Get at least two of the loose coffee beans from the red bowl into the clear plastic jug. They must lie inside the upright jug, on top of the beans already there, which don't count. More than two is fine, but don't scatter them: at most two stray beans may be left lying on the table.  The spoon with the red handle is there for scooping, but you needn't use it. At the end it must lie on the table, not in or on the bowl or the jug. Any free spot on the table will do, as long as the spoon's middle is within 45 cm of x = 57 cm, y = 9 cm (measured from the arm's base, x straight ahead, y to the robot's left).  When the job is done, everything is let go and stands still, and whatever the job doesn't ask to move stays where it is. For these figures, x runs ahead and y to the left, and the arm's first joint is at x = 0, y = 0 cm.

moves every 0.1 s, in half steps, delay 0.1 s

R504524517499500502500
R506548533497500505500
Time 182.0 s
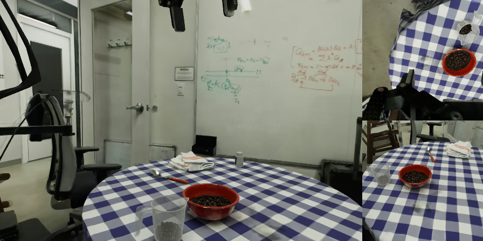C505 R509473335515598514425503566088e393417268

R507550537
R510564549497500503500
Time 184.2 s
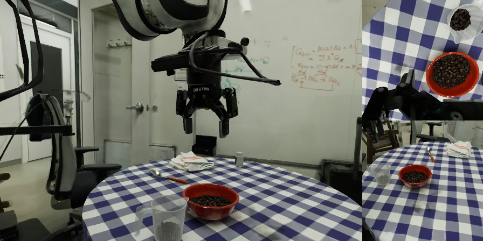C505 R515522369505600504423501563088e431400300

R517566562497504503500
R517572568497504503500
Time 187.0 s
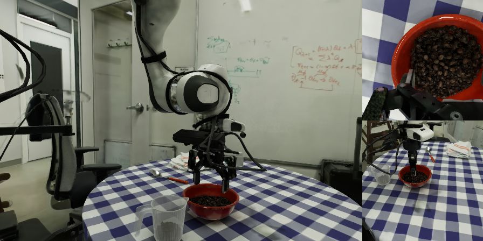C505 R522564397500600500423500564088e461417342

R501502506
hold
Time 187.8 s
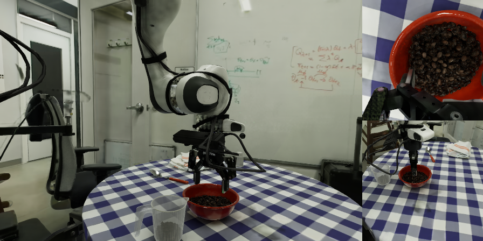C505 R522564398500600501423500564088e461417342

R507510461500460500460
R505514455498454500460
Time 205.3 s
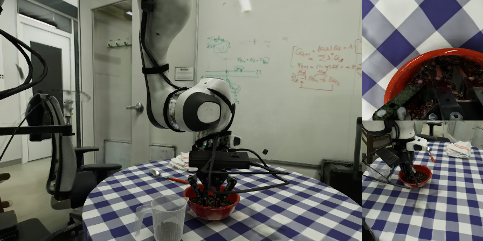C505 R522574389501600501401501510021e468420340

R500506498
R500504498
R500504498
R500504498
hold
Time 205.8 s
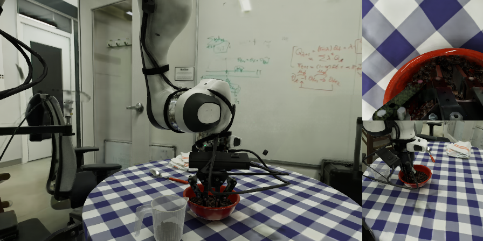C505 R522575389501600501401501511021e469420340

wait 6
R499500496498500500480
R499500496498500500480
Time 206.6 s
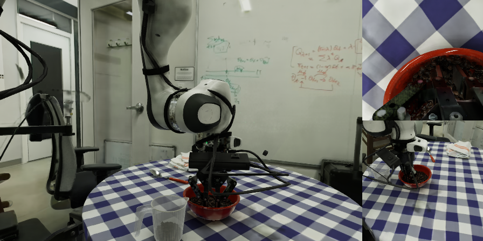C505 R522575389501600501401501511019e469420340

R499500496498500500482
R499498496498500500492
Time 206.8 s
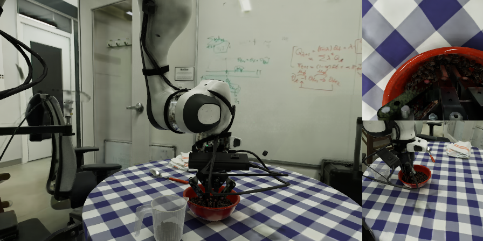C505 R522575389501600501401500511008e469420340

R499498496498500500495
R499498496498500500495
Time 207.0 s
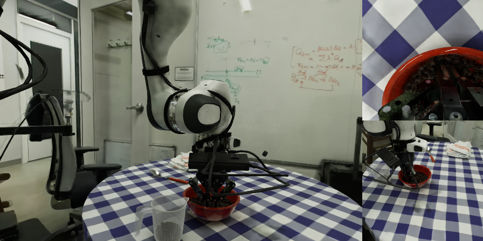C505 R522575389500600500401500511005e469420340

R500498498500500500495
R500496498
R500496498
R500496498
R500496498
R500490498
R500482498
R499458496
R499432496
R492388494
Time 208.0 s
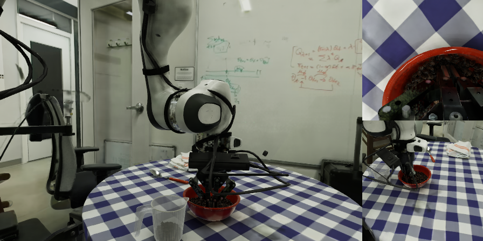C505 R522574388500600500401500511005e468420340

R484350496
R453342477
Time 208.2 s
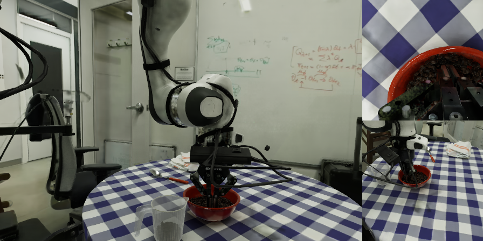C505 R523570387499600499401499512005e466417337

R423346457
R403388442
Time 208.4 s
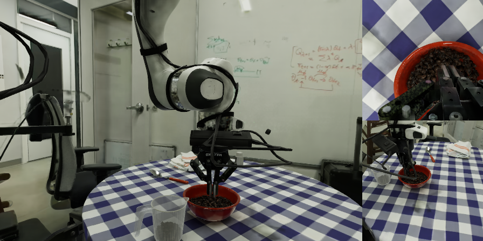C505 R522562387499600499401499512005e462413334

R394426438
R399456441
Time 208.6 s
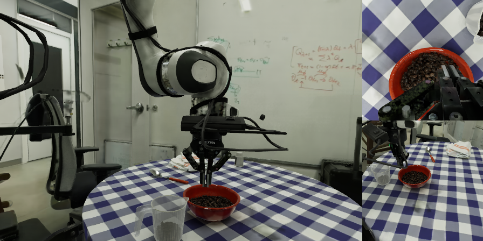C505 R517554383499600499401499512005e455408327

R421470456
R436478468505500495495
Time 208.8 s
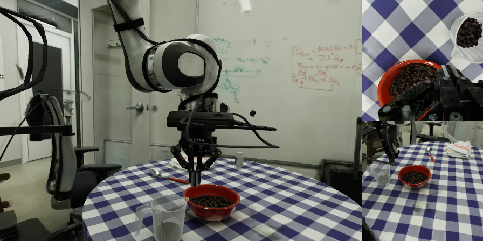C505 R508551377498600498401498511005e448404321

R451482477507500494495
R457486484506498492495
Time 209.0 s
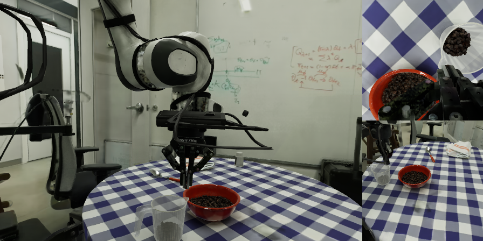C505 R504551373497600497401497512005e445403319

R465486490506498492495
R470486495508498492495
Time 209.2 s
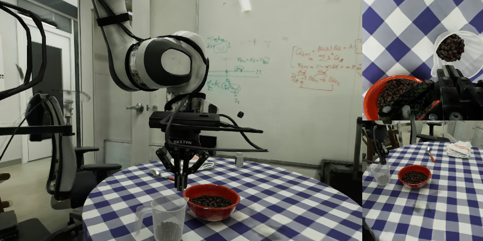C505 R501551372497600497401497512005e444403318

R475484500508500492495
R480484503508500492495
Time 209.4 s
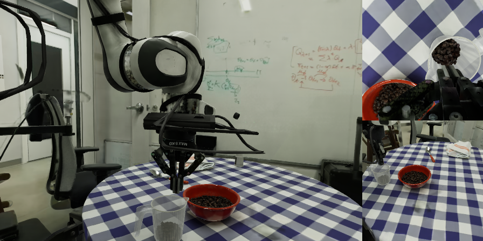C505 R498552370497600497401497511005e442402316

R483482504508500492495
R483482506508498492495
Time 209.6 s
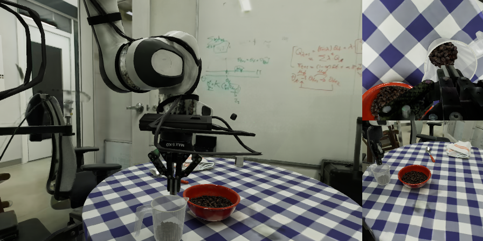C505 R497552368497600497401497512005e442402316

R483484506508498492495
R487482507506498492495
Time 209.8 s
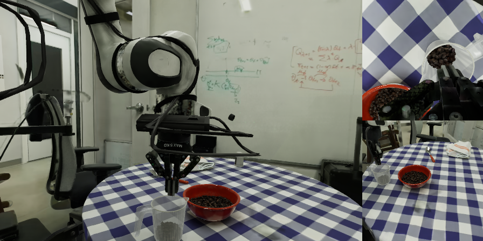C505 R496553368497600497401497511005e441402315

R492482510506500492495
R498480515506500492495
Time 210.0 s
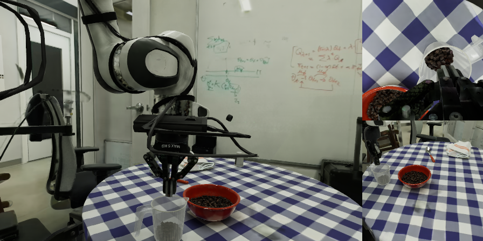C505 R495553367497600497401497511005e440401315

R498480517508500492495
R500480516508498492495
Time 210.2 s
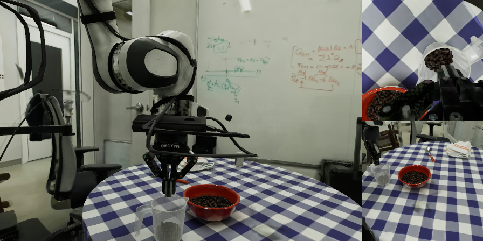C505 R494553367497600497401497512005e440401314

R500482516508498492495
R497484513507498494495
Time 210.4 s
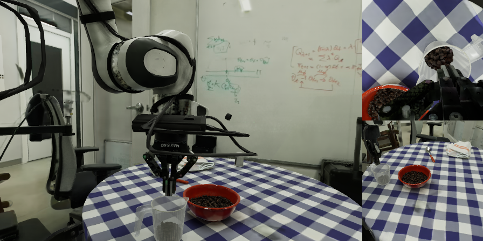C505 R495552368498600498401498511005e440401314

R498488507
R499492504
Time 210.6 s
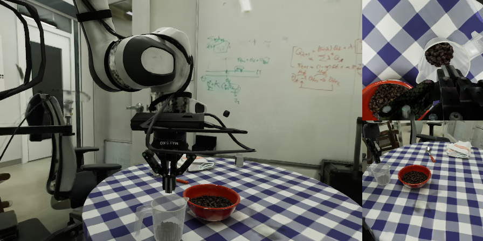C505 R494551368500600499401500511005e439401313

hold
hold
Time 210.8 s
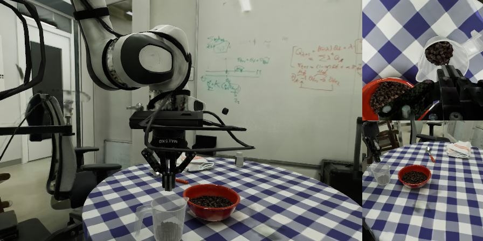C505 R494550369501600500401501510005e437401312

R500504502
R500504502
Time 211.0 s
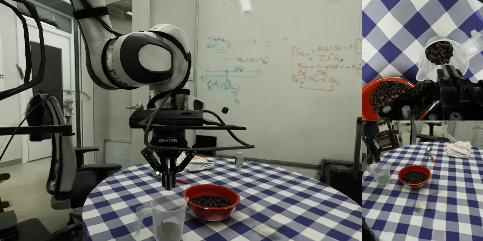C505 R494550369501600500401501511005e437401312

R500504502
R500504502
R500504502
R500504502
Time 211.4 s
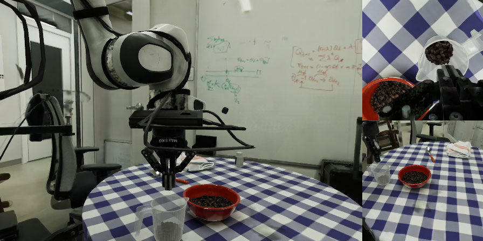C505 R494550369501600501401501511005e437401312

R500504500
R500504502
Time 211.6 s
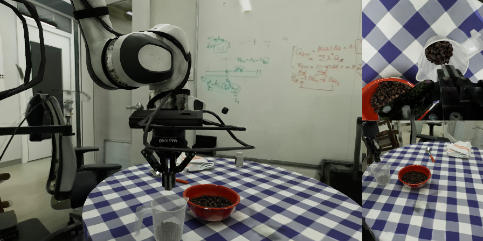C505 R494550369500600501401500511005e437401312

R500504502
hold
hold
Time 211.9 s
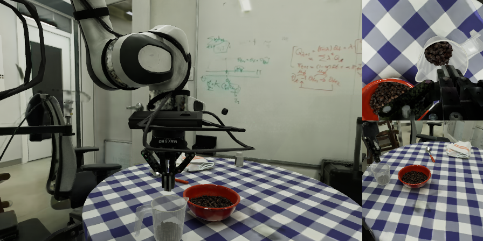C505 R494550369500600500401500511005e437401312

hold
hold
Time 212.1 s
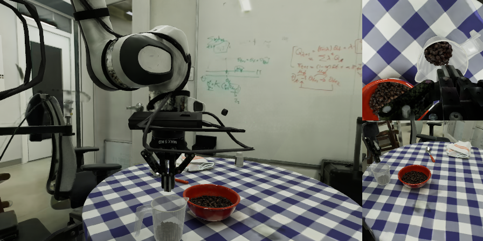C505 R494551369500600500401500511005e438401312

R504498501
R502528501
R503550503
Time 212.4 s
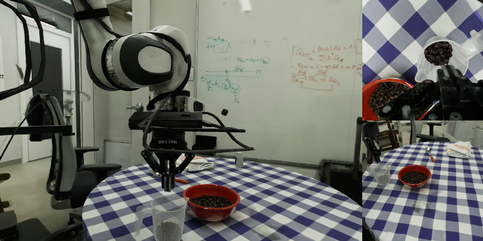C505 R494551369500600501401500511005e438401313

R500558502
R500562498
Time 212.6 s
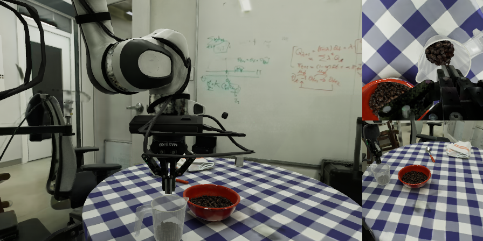C505 R494553369501600501401501511005e440401315

R500558500
R502550501
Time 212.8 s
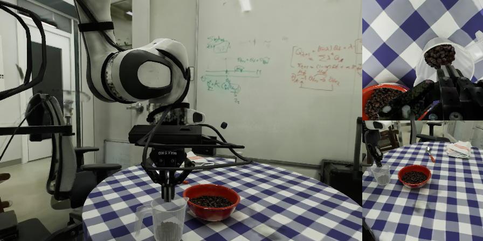C505 R494557369501600501401500511005e443402318

R504542501
R504534501
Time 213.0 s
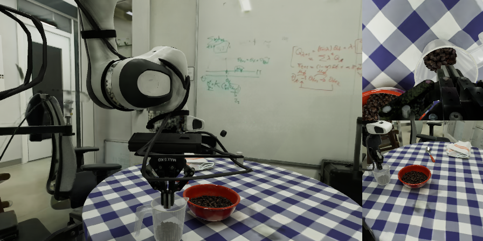C505 R494561369500600501401500511005e446404321

R504528501
R504524501
